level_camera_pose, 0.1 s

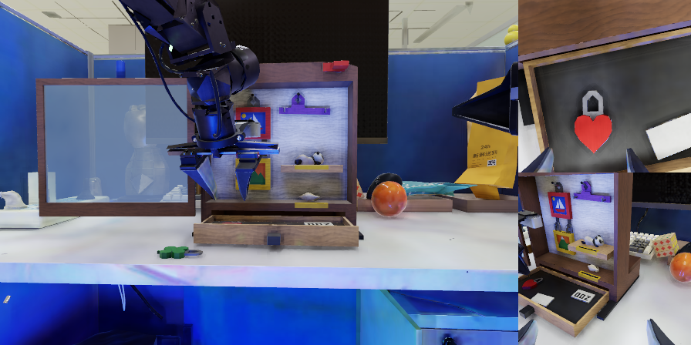R 243 -51 364, -47 1 88, 88 0 47, 67. L -47 50 515, 12 89 43, 97 0 -26, 44. Camera 124, 0 3 100, 100 0 0
R561487341453501588588500547067 L488512379512589543597500474044

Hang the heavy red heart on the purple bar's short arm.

L488517379512590543596500474044
